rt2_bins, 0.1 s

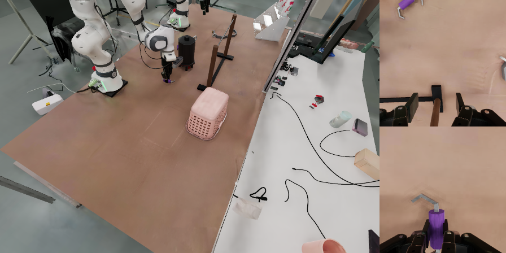R 320 -313 44, 6 -17 -98, 9 -98 17, 22. L 332 279 292, 20 -3 -98, -1 100 -3, 58. Camera 861 -1149 871, -22 54 -81, 89 44 6

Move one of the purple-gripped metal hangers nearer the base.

0 124 133 129 128 126 134 254 128 128 128 128 128 128 88
